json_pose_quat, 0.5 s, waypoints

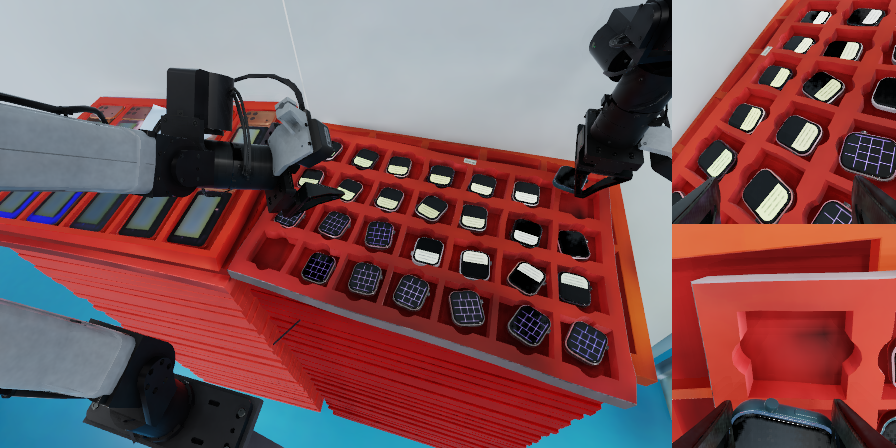R 460 -177 22, 4 5 -100, -99 11 -3, 50. L 327 188 116, 54 -67 -51, -84 -41 -35, 66. Camera -19 30 465, 57 27 -77, 27 -95 -14
{"right": {"position": [0.460, -0.177, 0.022], "rotation": [0.031, -0.666, 0.745, 0.008], "gripper": 0.050}, "left": {"position": [0.327, 0.188, 0.116], "rotation": [0.116, 0.687, -0.531, 0.483], "gripper": 0.066}}

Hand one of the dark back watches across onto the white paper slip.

{"right": {"position": [0.401, -0.010, 0.068], "rotation": [0.127, -0.821, 0.557, -0.012], "gripper": 0.039}, "left": {"rotation": [0.115, 0.686, -0.530, 0.484]}}
